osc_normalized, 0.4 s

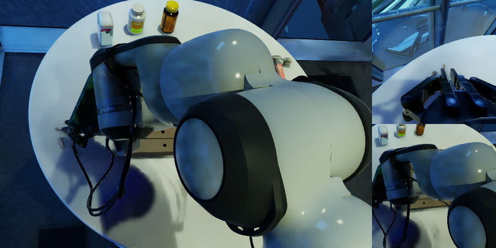R 540 295 33, 19 69 -69, 96 -27 0, 18. Camera 105 192 850, 48 -22 -85, -6 -98 21

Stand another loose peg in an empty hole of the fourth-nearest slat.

[0.010, 0.028, -0.049, 0.002, 0.006, 0.017, 0.59]
